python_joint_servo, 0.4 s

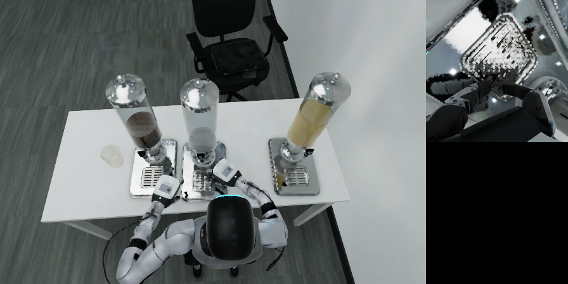R joints -9 -18 19 14 -82 -33 -13, 296 43 38, 12 46 -88, 63 65 42, 15, tips 11 116 167, 7 152 174, -1 112 104, -22 117 102, -41 127 102. L joints 48 58 7 -27 49 -9 17, 223 184 90, 19 -36 -91, 91 -29 30, 53, tips 13 101 166, 19 175 178, 17 112 102, 38 117 97, 57 126 94. Camera -125 38 1145, 48 0 -87, -1 -100 0
right.servo_j([-0.163, -0.320, 0.329, 0.246, -1.433, -0.574, -0.227])
right.gripper.move(0.015)
right.move_thumb(0.011, 0.116, 0.167)
right.move_index(0.007, 0.152, 0.174)
right.move_middle(-0.001, 0.112, 0.104)
right.move_ring(-0.022, 0.117, 0.102)
right.move_little(-0.041, 0.127, 0.102)
left.servo_j([0.830, 1.014, 0.118, -0.467, 0.863, -0.163, 0.298])
left.gripper.move(0.053)
left.move_thumb(0.013, 0.101, 0.166)
left.move_index(0.019, 0.175, 0.178)
left.move_middle(0.017, 0.112, 0.102)
left.move_ring(0.038, 0.117, 0.097)
left.move_little(0.057, 0.126, 0.094)

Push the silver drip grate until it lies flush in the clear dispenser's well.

right.servo_j([-0.184, -0.282, 0.358, 0.296, -1.483, -0.533, -0.250])
right.gripper.move(0.012)
right.move_index(0.007, 0.153, 0.174)
left.gripper.move(0.060)
left.move_thumb(0.013, 0.102, 0.165)
left.move_index(0.019, 0.174, 0.178)
